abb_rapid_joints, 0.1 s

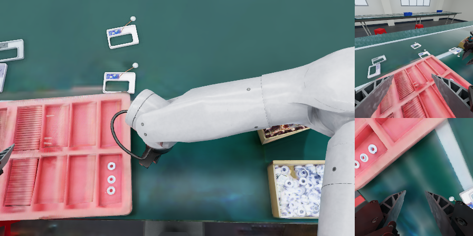R joints -6 -74 -26 -104 135 48 -51, 279 27 66, 0 0 -100, 85 -53 0, 41. L joints 12 41 25 -121 -61 -4 -27, 262 386 196, 75 -35 -56, -41 -91 1, 83. Camera 119 -15 831, 30 0 -95, 1 -100 0
T_ROB_R: MoveAbsJ [-5.8,-74.1,-25.6,-104.3,135.4,48.1,-50.5], vmax, fine, tool0;
T_ROB_R: g_MoveTo 40.8;
T_ROB_L: MoveAbsJ [11.9,41.3,25.5,-121.1,-60.6,-3.8,-27.4], vmax, fine, tool0;
T_ROB_L: g_MoveTo 82.6;

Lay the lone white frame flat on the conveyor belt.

T_ROB_R: MoveAbsJ [-3.3,-65.2,-28.0,-102.3,105.8,59.1,-22.5], vmax, fine, tool0;
T_ROB_R: g_MoveTo 41.7;
